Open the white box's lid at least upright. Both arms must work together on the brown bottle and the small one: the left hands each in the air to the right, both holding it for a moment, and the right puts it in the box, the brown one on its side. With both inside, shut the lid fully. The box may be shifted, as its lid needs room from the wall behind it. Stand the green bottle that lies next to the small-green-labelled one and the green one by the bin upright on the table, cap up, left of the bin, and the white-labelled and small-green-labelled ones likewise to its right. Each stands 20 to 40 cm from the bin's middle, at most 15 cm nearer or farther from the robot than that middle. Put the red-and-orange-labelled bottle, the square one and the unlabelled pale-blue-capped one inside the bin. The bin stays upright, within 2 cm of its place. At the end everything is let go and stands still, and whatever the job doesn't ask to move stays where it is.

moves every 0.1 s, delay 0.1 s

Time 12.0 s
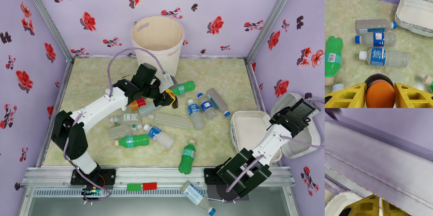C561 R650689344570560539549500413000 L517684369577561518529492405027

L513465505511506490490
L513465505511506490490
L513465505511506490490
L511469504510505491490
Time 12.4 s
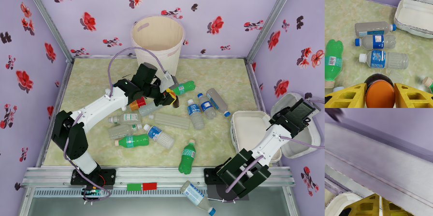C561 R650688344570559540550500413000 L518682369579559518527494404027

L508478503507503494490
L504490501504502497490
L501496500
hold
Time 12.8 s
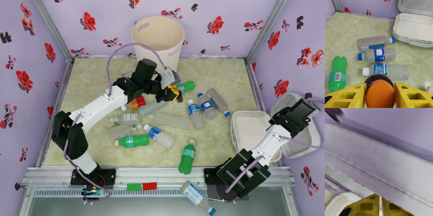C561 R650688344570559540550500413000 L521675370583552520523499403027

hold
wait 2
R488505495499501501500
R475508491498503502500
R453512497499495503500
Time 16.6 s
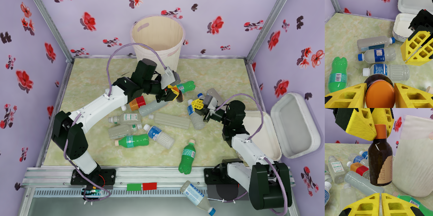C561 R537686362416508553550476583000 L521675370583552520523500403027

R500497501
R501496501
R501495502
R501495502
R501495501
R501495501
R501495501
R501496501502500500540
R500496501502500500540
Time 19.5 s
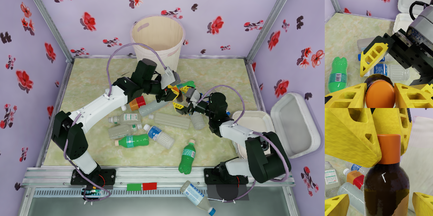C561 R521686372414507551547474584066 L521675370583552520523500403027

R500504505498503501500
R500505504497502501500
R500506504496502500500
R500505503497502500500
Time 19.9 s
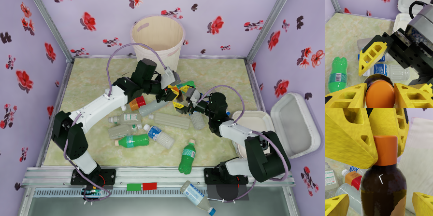C561 R521686372415507552548474583066 L521675370583552520523500403027

R500503502
R499503501
R500502500
hold
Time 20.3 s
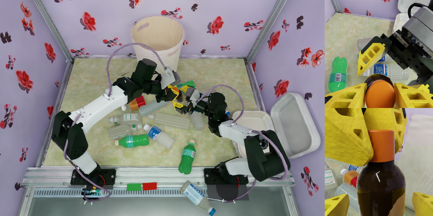C561 R521687373415507553550475583066 L521675370583552520523500403027

hold
R500501500500500500460
R500501500500500500460
R500501500500500500460
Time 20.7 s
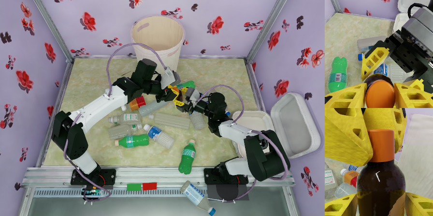C561 R521687373416507553550475583044 L521675370583552520523500403027

R500501500500500500460
R500501500500500500460
R500501500500500500460
hold
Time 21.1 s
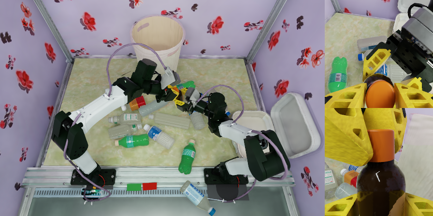C561 R521687373416507553550475583041 L521675370583552520523500403027

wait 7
L500500498499500500534
L500501497499501501534
L489496494498501501528
R500498499 L478492491496501502500
R500499497500499500490 L461488488493500504500
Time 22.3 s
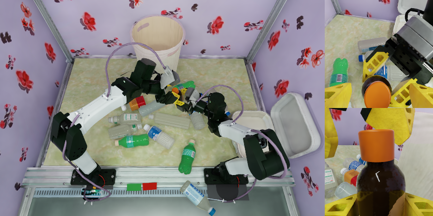C561 R521688373416508553550476583041 L520673369584551520523500403059

R499501496499498499490 L449486486491499505500
R512507489496498497490 L433499487484492507500
R525512482493497496490 L425511485479487508500
R546525482484503491490 L419527485474481510500
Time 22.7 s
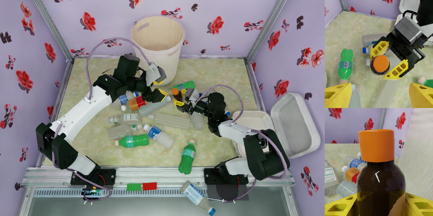C561 R522690373416511553550479584041 L504665367582553523530497405059

R562535485476507487490 L417544483469477511500
R568540489470512485490 L418553483466473511500
R569543489466514484490 L417555482466469510500
R570534487465516485490 L417553480468465510500
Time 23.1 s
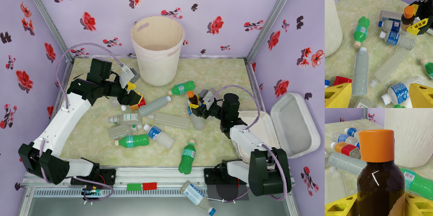C561 R543700372428533561562492578041 L477671365570563532553482417059

R573525483466518485490 L416551479470462510500
R578522478465520483490 L416550477472460510500
R580523473464521483490 L415550477474458511500
R581525465462521483490 L415549474475456511500
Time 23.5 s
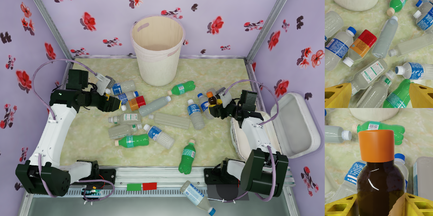C561 R569706372452562562581503559041 L451682361551575542582474449059

R581525458462520483490 L414548472477455511500
R578520450462519483490 L414546469479454511500
R576516446463517484490 L414544467481453511500
R571512446467515485490 L416541465483453511500
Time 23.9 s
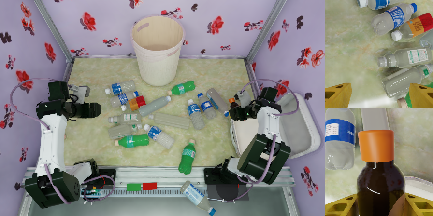C561 R598713364481587545594504533041 L424693356521585548598479495059

R568510449470513486490 L416538464485453511500
R548523462478508491490 L422533465489456510500
R531535475486504495490 L427529467491459510500
R511542484492500500490 L440524470493465509500
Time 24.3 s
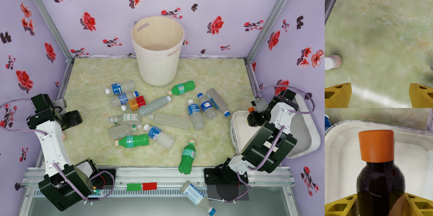C561 R620718353501597523599496515041 L400703346491591541590490541059

R500543488495498502490 L450521474495471507500
R496534490496498503490 L464518478495478505500
R495526491497498503490 L475516481495484502500
R496516493498498503490 L485512487495490501500
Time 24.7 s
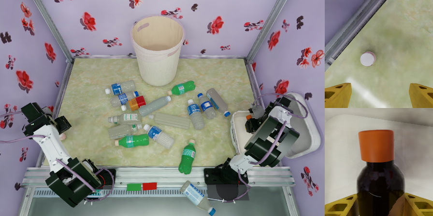C561 R621730350500598517599497515041 L386707340475590535577497564059

R496510493498498503490 L491510490495493499500
R496506493498498503490 L495510491495494499500
R495505492497498503490 L496510491495495498500
R494505490497498504490 L496511491495495498500
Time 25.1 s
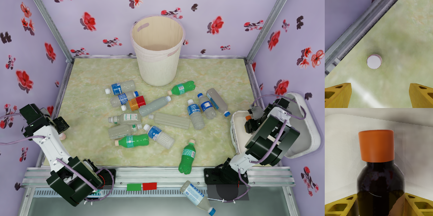C561 R621732351501598518599496515041 L384707339472589535575498566059

R493505490497498504490 L497510491495495498500
R493505490497498504490 L498510492495496498500
R493504493498499504490 L499508494496497498500
R495502496498499503490 L500506496497498498500
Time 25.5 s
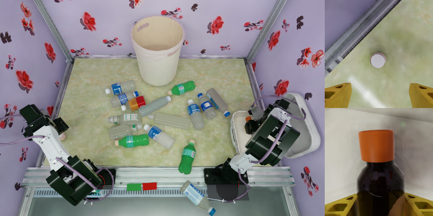C561 R621733349500599517599497516041 L383709338471590532573499569059

R495501497499500503490 L501503497
R495500498 L501502498
R496499499 L502501499
R497499500 L502501499
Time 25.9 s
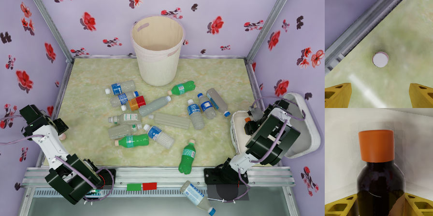C561 R620734349499599516599498516041 L383710337471591530571500570059

R498499500 L502501499
L502501499
hold
hold
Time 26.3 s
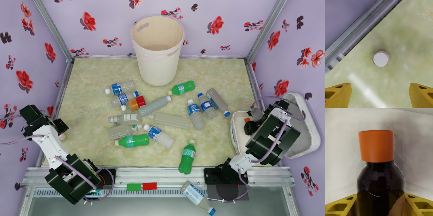C561 R620734348498599516599500516041 L383710337471591529571500570059

hold
hold
hold
R499500499499500500523 L494507507502501502500
R497500497498500501523 L488514513503500503500
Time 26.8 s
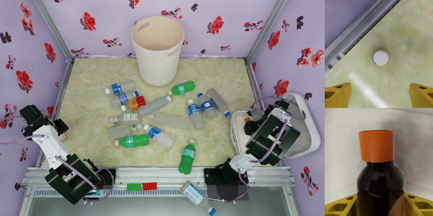C561 R620734348497599516599500516041 L383710337472591529571500570059

R496488495498500502521 L483526517504500504500
R494475493497500502500 L480530520505500504500
R497459496 L481527520505500505500
R502446501 L481521519505500505500
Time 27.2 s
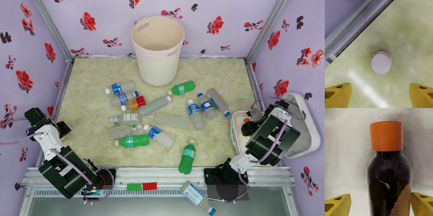C561 R618731347494599513599504516062 L382721338474593526571500570059

R504451504502500497500 L484515516505500505500
R504462503502500497500 L488512513504500504500
R500479500 L491506510504500503500
R500487499 L492500509503500503500
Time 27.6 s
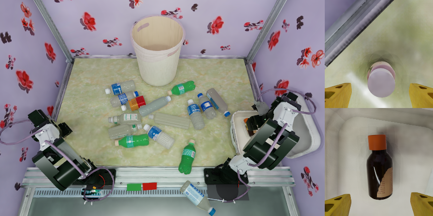C561 R620719349497599515599501516062 L380728340474593526571500570059

R501490500 L493496508504500503500
R502490501 L494496507503500503500
R503490502502500497500 L494496507503500503500
R504490503502500497500 L494496507503500503500
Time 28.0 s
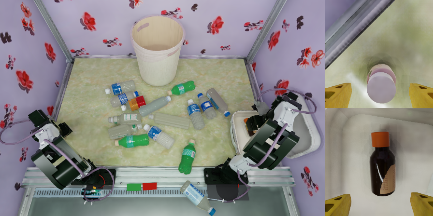C561 R619718348495599514599502516062 L379729341474593527571500570059

R504491503502500497500 L495496506503500503500
R503494502 L497497504
R501498500 L498498502
hold
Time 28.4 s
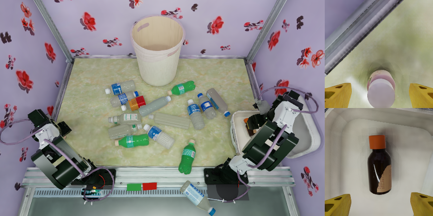C561 R620716349497599516599500516062 L378728342472591529571500570059

hold
hold
hold
R487496511507496502500 L501500499500500499460
